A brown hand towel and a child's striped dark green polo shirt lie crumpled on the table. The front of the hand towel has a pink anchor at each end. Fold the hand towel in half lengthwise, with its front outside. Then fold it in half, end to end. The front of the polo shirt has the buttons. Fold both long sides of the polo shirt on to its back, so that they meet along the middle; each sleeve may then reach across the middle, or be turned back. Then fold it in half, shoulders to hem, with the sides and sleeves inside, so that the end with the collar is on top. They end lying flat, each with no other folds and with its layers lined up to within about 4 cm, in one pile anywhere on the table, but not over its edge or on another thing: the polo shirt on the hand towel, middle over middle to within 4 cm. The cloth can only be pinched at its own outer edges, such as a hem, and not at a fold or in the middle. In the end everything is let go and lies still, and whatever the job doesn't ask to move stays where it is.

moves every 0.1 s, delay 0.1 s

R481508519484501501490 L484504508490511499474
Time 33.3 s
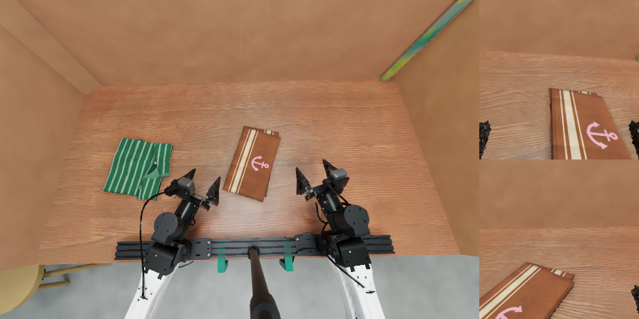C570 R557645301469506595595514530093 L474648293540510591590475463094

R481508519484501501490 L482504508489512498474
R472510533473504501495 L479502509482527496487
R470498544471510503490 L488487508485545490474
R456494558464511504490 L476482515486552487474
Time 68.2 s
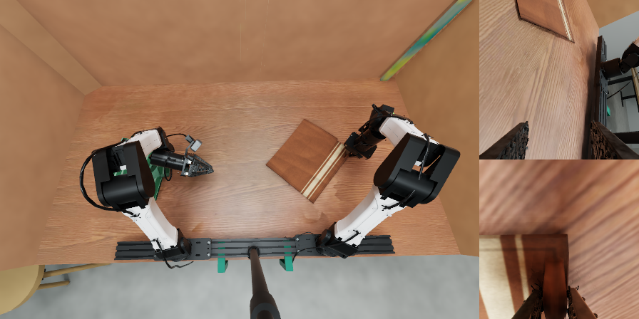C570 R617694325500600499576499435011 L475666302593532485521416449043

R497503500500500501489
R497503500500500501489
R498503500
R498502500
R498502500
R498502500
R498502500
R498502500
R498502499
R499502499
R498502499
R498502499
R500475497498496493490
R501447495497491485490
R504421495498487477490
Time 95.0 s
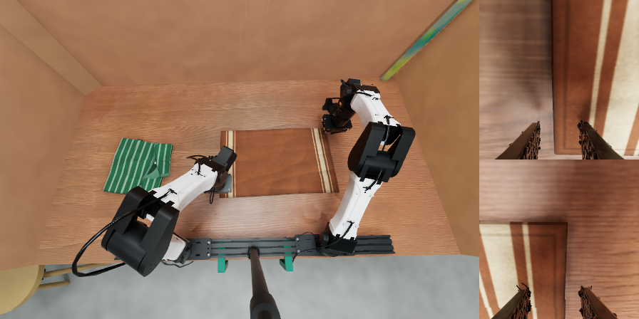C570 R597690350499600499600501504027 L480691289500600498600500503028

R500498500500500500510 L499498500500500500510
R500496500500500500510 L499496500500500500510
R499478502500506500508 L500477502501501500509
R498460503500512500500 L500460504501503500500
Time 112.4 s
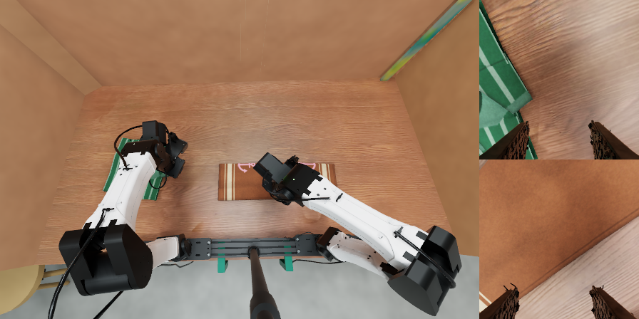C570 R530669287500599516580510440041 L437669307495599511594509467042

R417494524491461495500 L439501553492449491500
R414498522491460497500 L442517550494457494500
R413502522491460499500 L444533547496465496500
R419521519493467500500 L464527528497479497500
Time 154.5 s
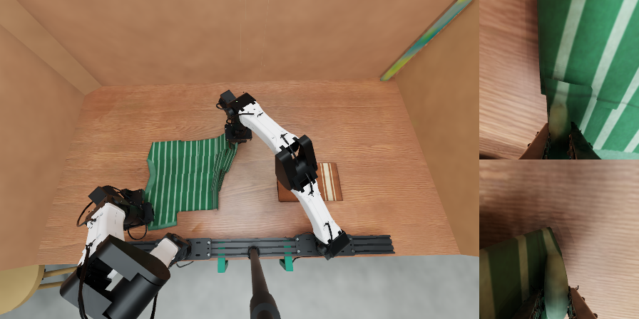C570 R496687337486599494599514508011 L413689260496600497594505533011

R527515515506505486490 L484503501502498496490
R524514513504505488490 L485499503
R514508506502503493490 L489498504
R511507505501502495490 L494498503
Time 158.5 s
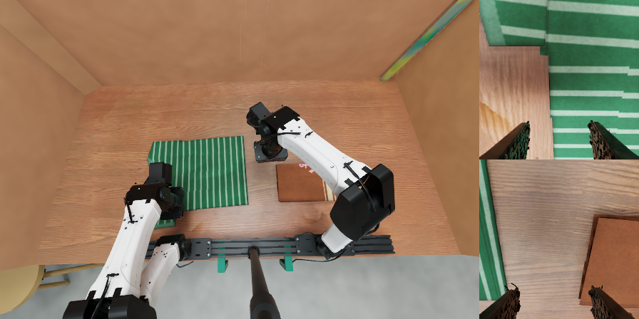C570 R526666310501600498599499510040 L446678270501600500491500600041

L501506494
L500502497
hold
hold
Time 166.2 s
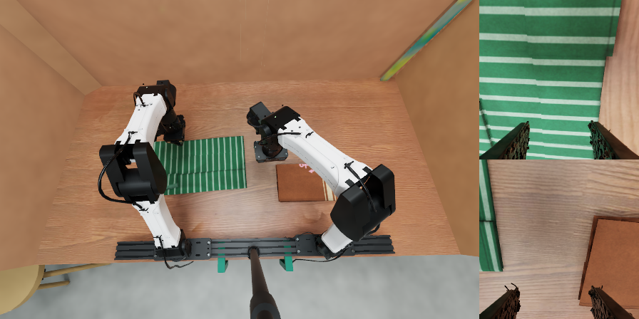C570 R526666310501600499599499510040 L442674336500600494492506599042

L505514515503498499500
L504498507503498499500
L504494508504499499500
L504494508504499499500
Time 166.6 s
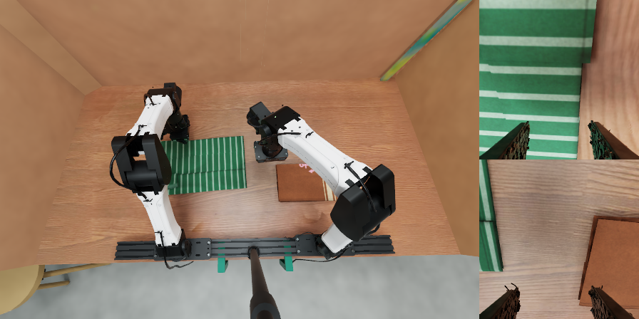C570 R526666310501600499599499510040 L443682341500600495491505599042

L504494507504499499500
L504495505503499499500
L503496503
L503496502
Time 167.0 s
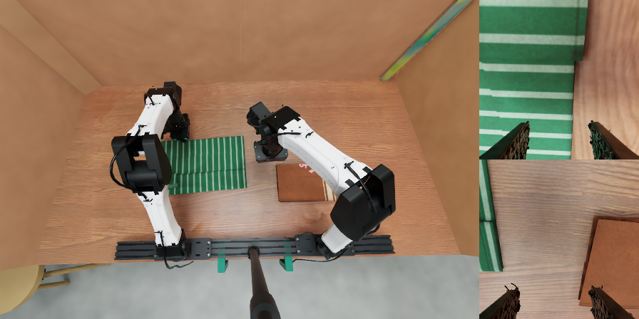C570 R526666310501600499599499510040 L443682342500600497490503599042

L502496502
L501496501
L500496501
L500496501
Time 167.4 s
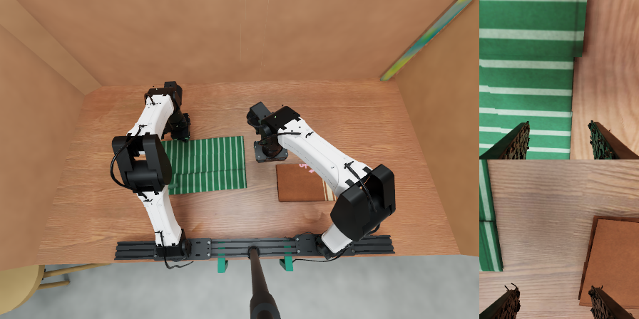C570 R526666310501600499599499510040 L444682342501600497490503599042

L500496501
L500496501
L499497501
L499497501
L500497501
L500498500
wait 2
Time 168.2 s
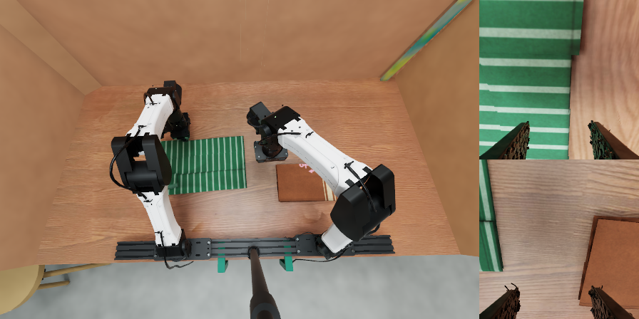C570 R526666310501600499599499510040 L444681343501600498490502599042

hold
hold
L499515501
L498529502
L498539497
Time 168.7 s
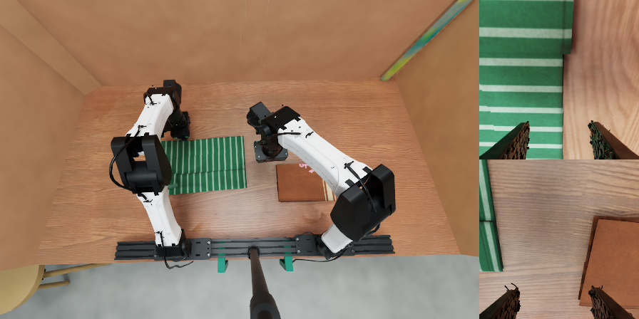C570 R526666310501600499599499510040 L444681345501600502490498599042

L498547488493500500500
L498547485491500500500
L498546483490500500500
L499539483490500500480
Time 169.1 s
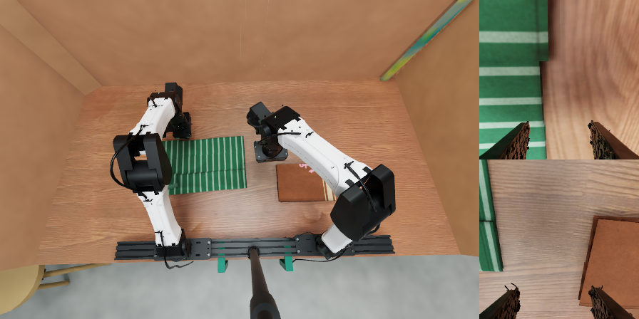C570 R526666310501600499599499510040 L444686348501600507490494599042

L498532483491500500480
L498528484491500500489
L498527484491500500500
L498527485492500500500
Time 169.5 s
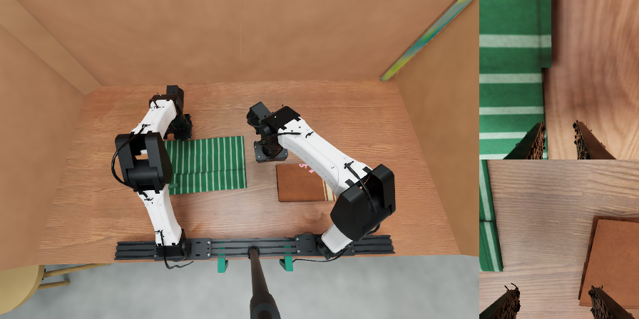C570 R526666310501600499599499510040 L444688347501600506490494599022

L498527485492500500500
L498523486492500500479
L499514492495500500479
L499506496498500500490
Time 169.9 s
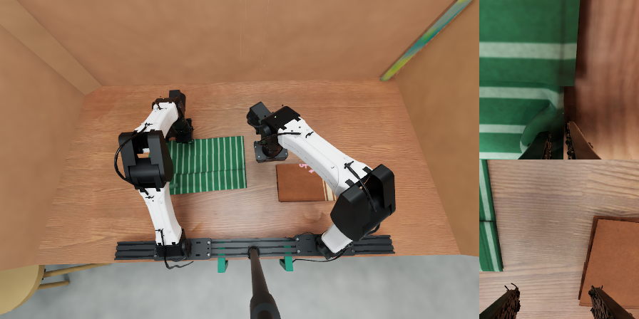C570 R526666310501600499599499510040 L444693345501600500490500599011

L499506496498500500490
L499506496498501500490
L500506496
L500506496
L500506496
L499506496
L499506496
L500506496
L500506496
L500506496
L499506496
L499506496
L500486488502500501490
L501467480506500501490
L501448474510500501490
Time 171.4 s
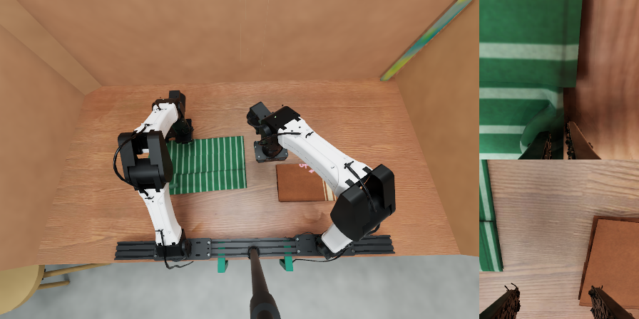C570 R526666310501600499599499510040 L444693342501600500490500599011

L501431480516500502490
L501425481521500502490
L502431475520500503490
L503444465519500503490
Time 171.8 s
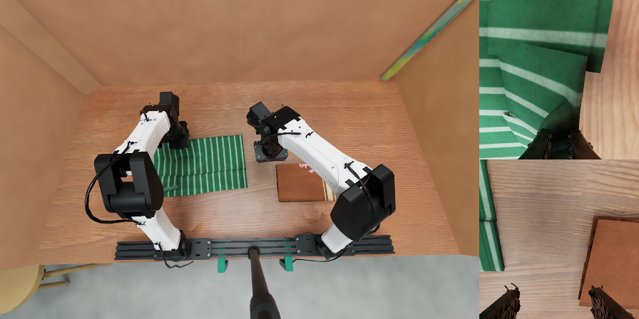C570 R526666310501600499599499510040 L444676333500599513490487599011

L504454461518500503490
L504474457517500503490
L504491458517499503490
L503515466514499502490
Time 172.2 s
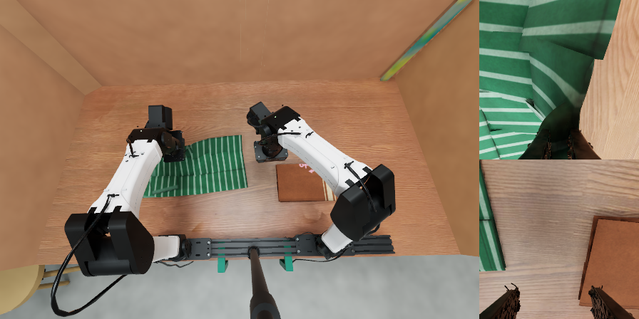C570 R526666310501600499599499510040 L446664320498594533491467594011

L502529474513499502490
L500539486511499502490
L500542491510499502490
L499525496507499502490
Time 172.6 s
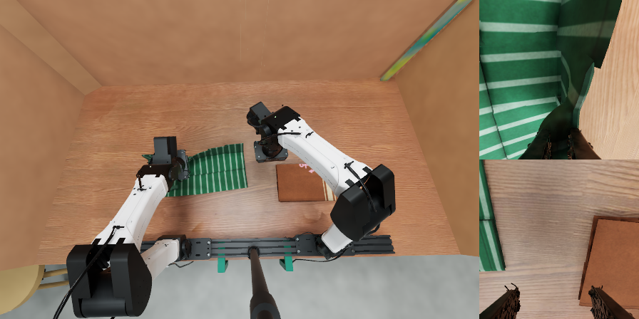C570 R526666310501600499599499510040 L447675313497587548491452587011

L500512495
hold
L500498501
L499498500
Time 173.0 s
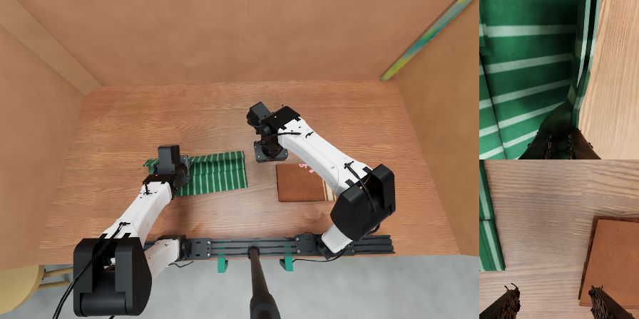C570 R526666310501600499599499510040 L447681312496586551492449586011

L499498500
L499498501
L500497501
L500498501
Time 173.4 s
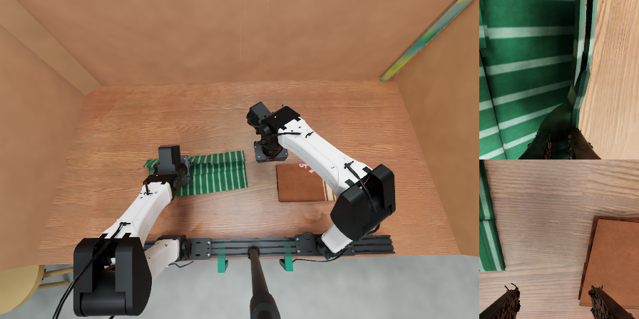C570 R526666310501600499599499510040 L446681312495586551492449585011

L500498500
L500498500
L500498501
L500498501
L500498501
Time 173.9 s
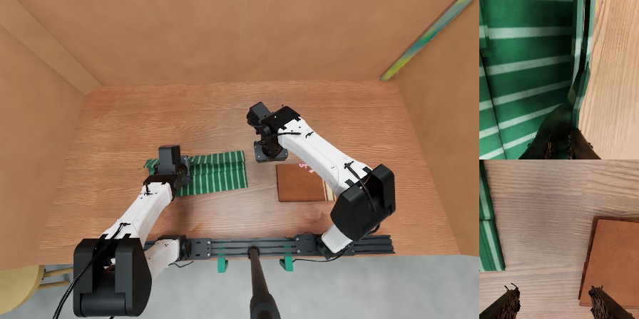C570 R526666310501600499599499510040 L446681312495586551491448585011

hold
hold
hold
hold
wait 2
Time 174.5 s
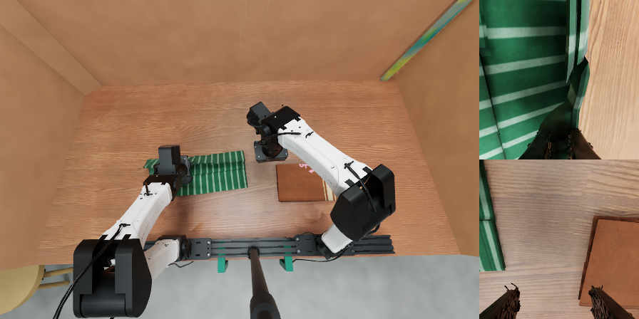C570 R526666310501600499599499510040 L446680312495586552491448585011

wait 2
L500499498499500500514
L501499495498500500500
L501500492495500499515
L501500490493500499505
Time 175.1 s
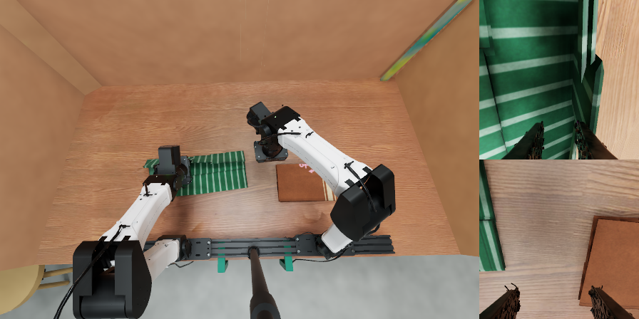C570 R526666310501600499599499510040 L447680311495586550491450586024

L501481487484500498513
L501460487476500497511
R480512491 L484445491483504500511
R459525483500499500500 L468449490489508503506
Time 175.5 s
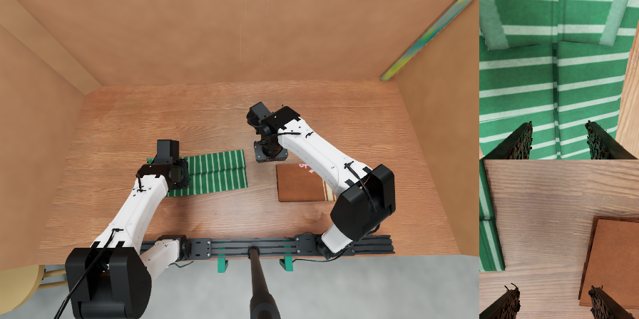C570 R526666311500600499599500510040 L446674301496596526491474596040

R445537474498498499500 L449460478493514508506
R442543468496499498500 L441461476497519510500
R465530478497502498500 L436460474499523512500
R485515488498504499500 L434460473498525514500
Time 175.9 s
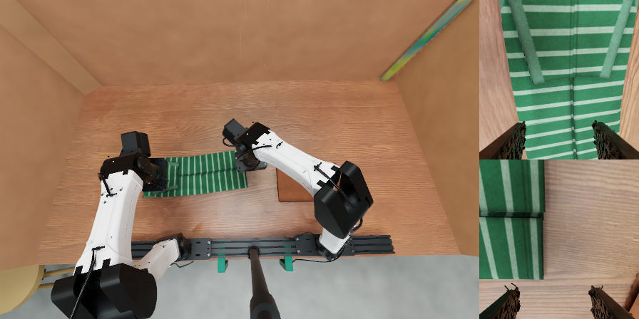C570 R509676304500600500599500516040 L431661293492598517498483599046

R497503496499504500500 L433461471497527514505
R499502498 L433462469496528515505
R499502498 L433462468494528515505
R499502498 L435462468493529514500
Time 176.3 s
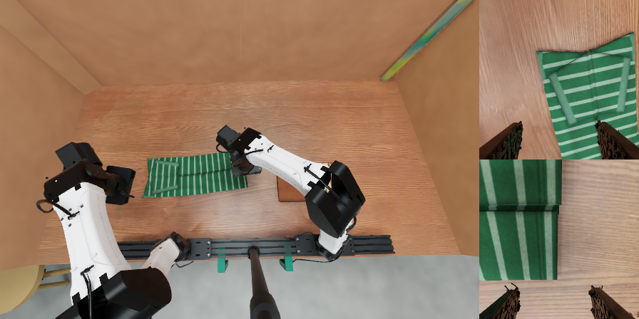C570 R507678302501600499599499514040 L409650282482597516516486598052

R499502498 L434463468492529513500
R499502498 L434466468491528512500
R499502498 L458479480493523508500
R499502498 L480490493495517504500
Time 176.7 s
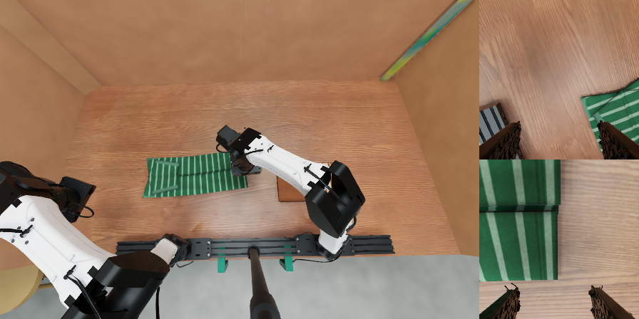C570 R507678302501600499599499513040 L387637270471595514535497594053

R500502499 L495497501498512500500
L496498502500507499500
L496498501500504499500
L496498501
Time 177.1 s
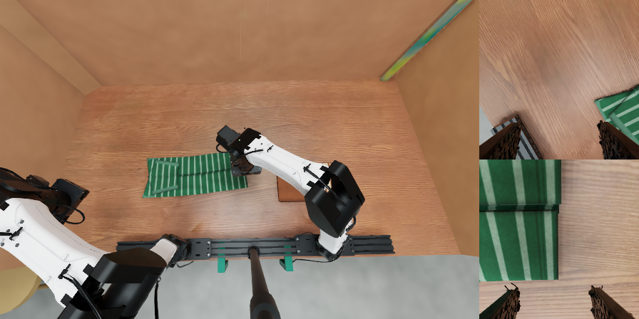C570 R507678302501600498599499512040 L385636269470594514546501589053

L497499501
hold
hold
hold
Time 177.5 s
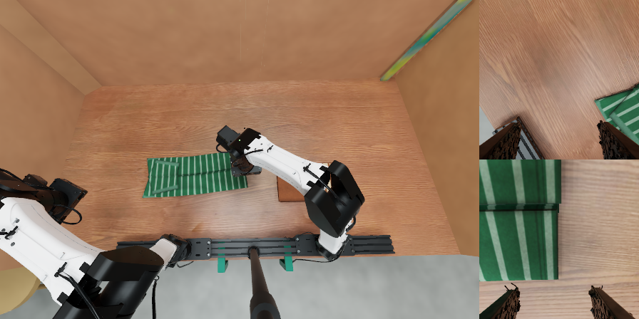C570 R507679302501600498599499512040 L384636269471595515547501588053

hold
hold
R498514501
R497529501500501500500
R499537500
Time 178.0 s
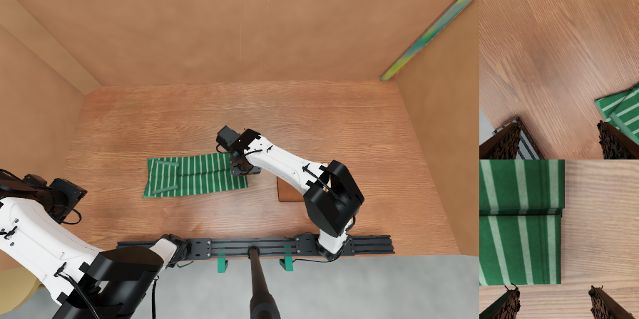C570 R506681303499600500599501512040 L384636270471595515548500588053

R502536498
R501525499
R501517499
R500508499500501499480
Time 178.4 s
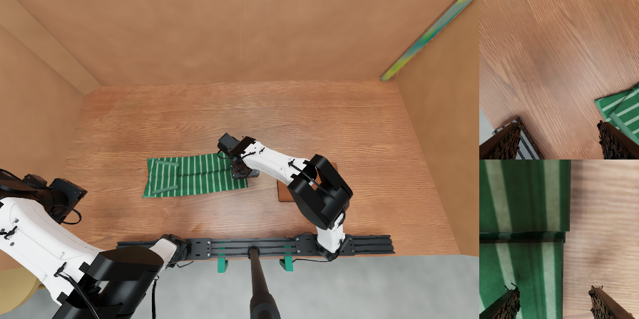C570 R506692303501600498599499512040 L384636270471595515548500588053

R501505499500501499480
R504505500501502498491
R506505500500502497500
R506505499500502497500
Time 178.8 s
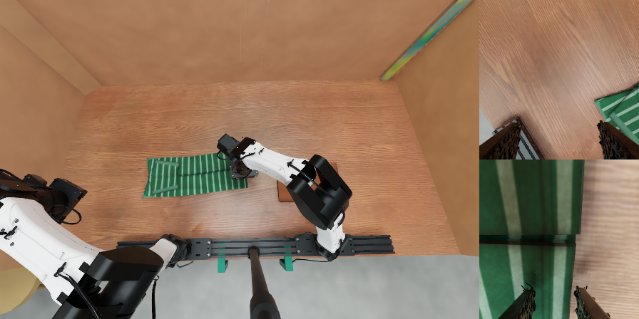C570 R504693303499600499599501513022 L384636270471595515548500588053

R505505499500501497500
R505505500500501497478
R505505500500502497478
R503505499500501498489
R502505498499501499489
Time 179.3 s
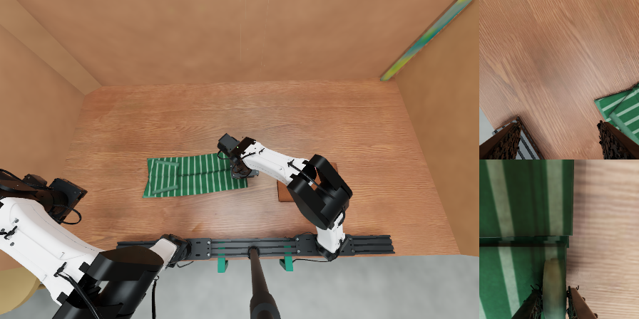C570 R505693303500600499599500512012 L384636270471595515548500588053

R502505498499501499489
R502505498
R502504498
R502504498
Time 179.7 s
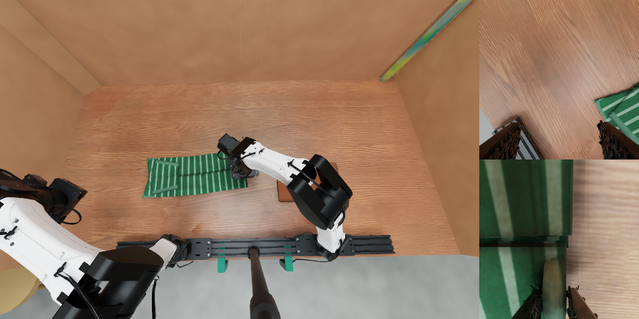C570 R505693303500600499599500511012 L384636270471595515548500588053

R502504498
R502504498
R502504498
R502505498
R502504498
R502504498
R502505498
R514483497499502498490
R525460495500503497490
R532440494501503497490
R531422502505504501490
R528414508509503503490
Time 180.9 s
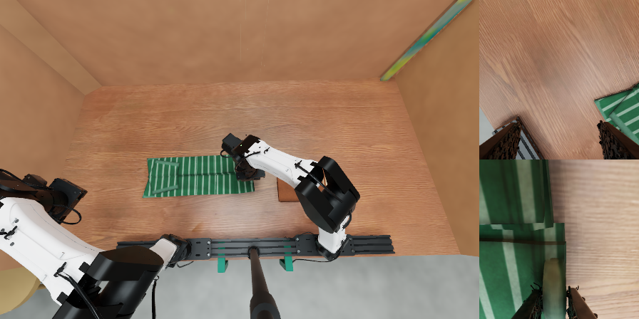C570 R514686298507599492599493509012 L384636270471595515548500588053

R528413510510502504490
R535423509511501503490
R546433505511500503490
R558452500509499500490
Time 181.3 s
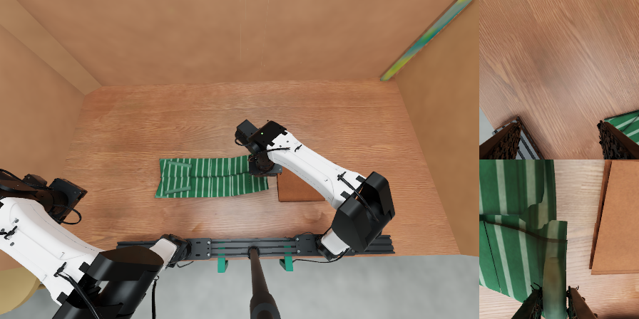C570 R525665297508599493600492503012 L384636270471595515548500588053

R567468493507497498490
R573481486504496495490
R575486484504495495490
R574486484504494495490
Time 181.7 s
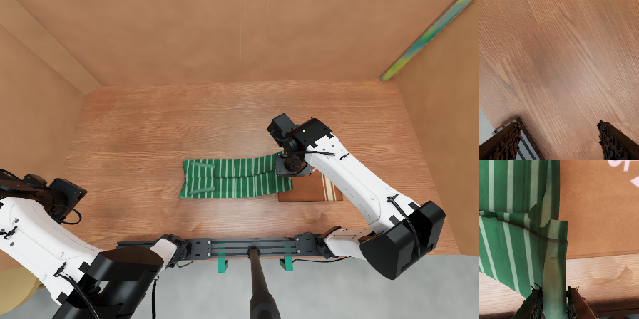C570 R547658294510599495600490499012 L384636270471595515548500588053

R574487484505493495490
R571495486504492495490
R569503488504491495490
R561516493503490495490
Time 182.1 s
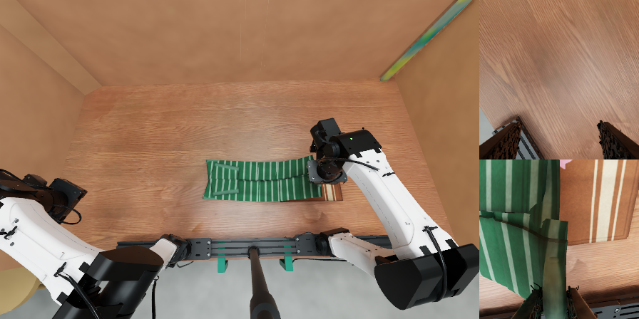C570 R570659289513599495599487496012 L384636270471595515548500588053

R555524497502490496490
R550530498501490497490
R548532498500491498490
R542533497499491499490
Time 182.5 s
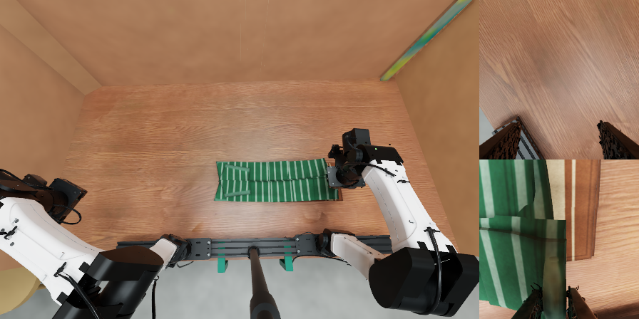C570 R588670288514599498599486496012 L384636270471595515548500588053

R536533497498492499490
R529531498499492500490
R524530499499493501490
R515516499499494501490
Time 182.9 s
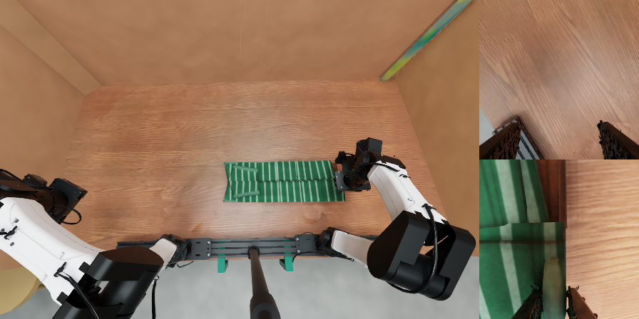C570 R600684288514599496599486499012 L384636270471595515547500588053

R507503500500495501490
R503495503502496500490
R503494503502497499490
R503494503502497499490
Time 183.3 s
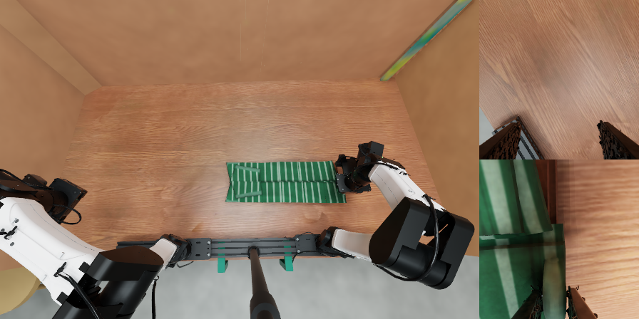C570 R602688287512599495599488502012 L384636270471595515547500588053

R503494503502498499490
R503494503503498499490
R503495503
R502495503
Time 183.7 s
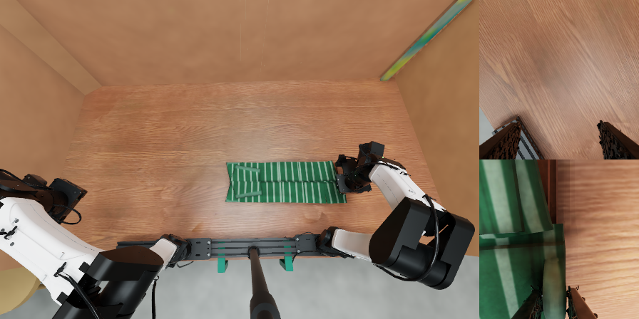C570 R602688287512599495599488503012 L384636270471595515547500588053

R501496503
R501497502
hold
hold
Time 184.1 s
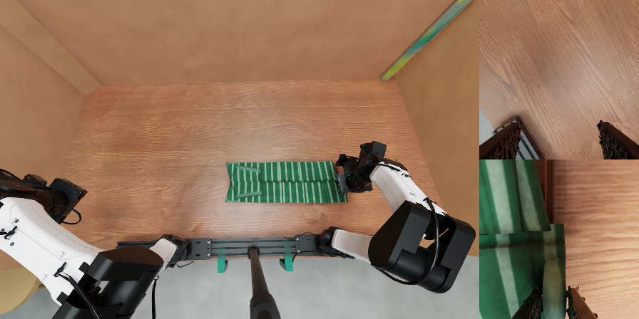C570 R603687288513599497599487504012 L384636270471595515547500588053

hold
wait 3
R500500500500500500517
R500500500500500500517
R500500500500500500513
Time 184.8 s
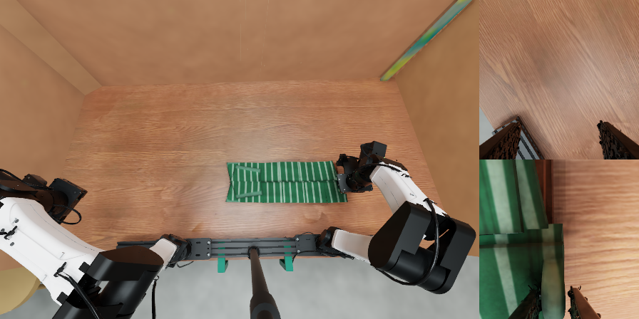C570 R603687288513599497599487504021 L384636270471595515547500588053

hold
hold
hold
R500498500500500500510
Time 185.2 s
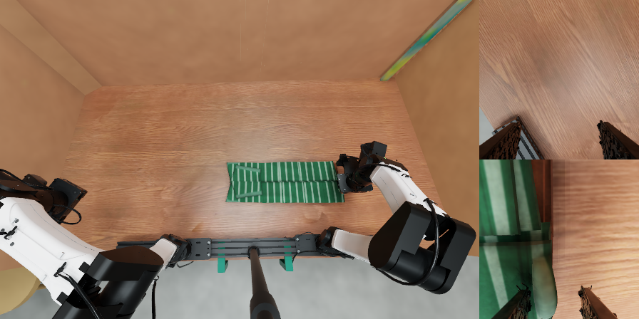C570 R603687288513599497599487504027 L384636270471595515547500588053

R500496500500500500510
R497477501500501500508
R494458502
R471460516503502500500
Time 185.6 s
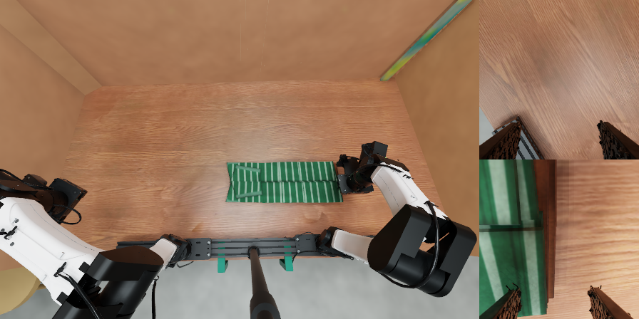C570 R602684286512599494599488504039 L384636270471595515547500588053

R448472530506504500500
R427489528503508502500
R421496524502513503500
R418497515502516504495
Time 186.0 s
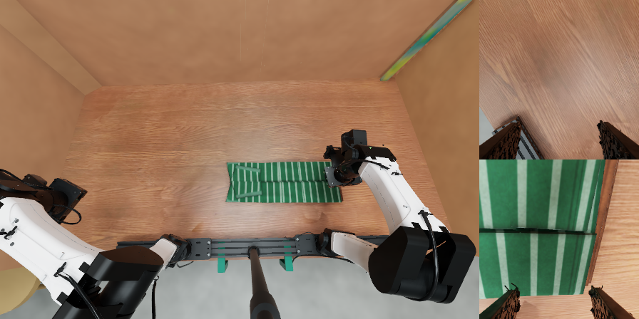C570 R585675293513599499599488509040 L384636270471595515547500588053

R416497503501518504495
R415495494500518504495
R415494492500518505500
R415494489500519504500
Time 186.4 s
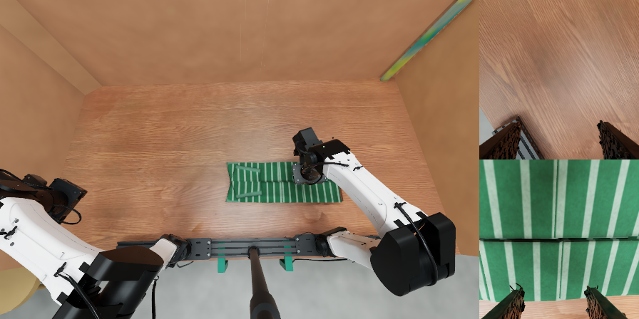C570 R556674294509600500600491504034 L384636270471595515547500588053

R415493488500518504500
R414494487499518504495
R415494486499518503495
R415497486499517503500
